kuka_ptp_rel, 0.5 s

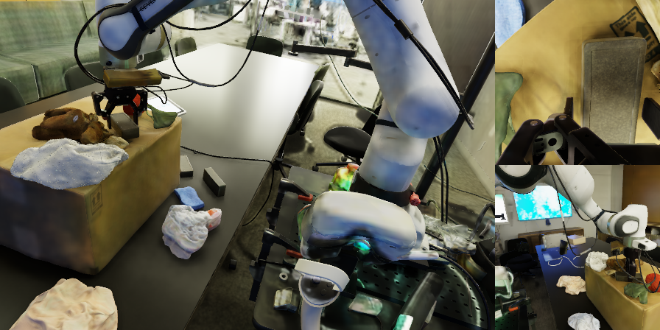R joints -4 41 2 -89 -1 129 34, 698 -26 281, -3 1 -100, 60 80 -1, 70. Camera 177 666 688, 17 -84 -51, -94 -29 16

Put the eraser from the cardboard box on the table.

PTP_REL {A1 0.23, A2 -0.06, A3 -0.26, A4 -0.13, A5 0.12, A6 0.22, A7 -0.13}
GRIP(10.1)
